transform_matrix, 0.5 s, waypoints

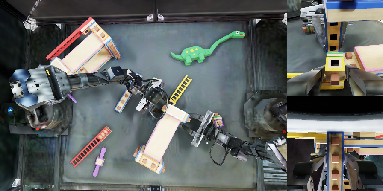R -15 -106 53, 46 87 -17, -89 46 0, 31. L 22 -45 55, -54 -72 -43, -80 59 3, 30. Camera -6 5 862, 10 6 -99, 0 -100 -6
right matrix: -0.075 -0.885 0.459 -0.015 -0.151 0.465 0.872 -0.106 -0.986 -0.004 -0.168 0.053; gripper: 0.031
left matrix: -0.237 -0.805 -0.545 0.022 -0.366 0.593 -0.717 -0.045 0.900 0.030 -0.435 0.055; gripper: 0.030

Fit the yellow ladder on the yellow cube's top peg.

right matrix: -0.074 -0.885 0.460 -0.015 -0.151 0.466 0.872 -0.106 -0.986 -0.005 -0.168 0.053; gripper: 0.000
left matrix: -0.256 -0.789 -0.559 0.020 -0.361 0.614 -0.702 -0.049 0.897 0.022 -0.442 0.057; gripper: 0.000
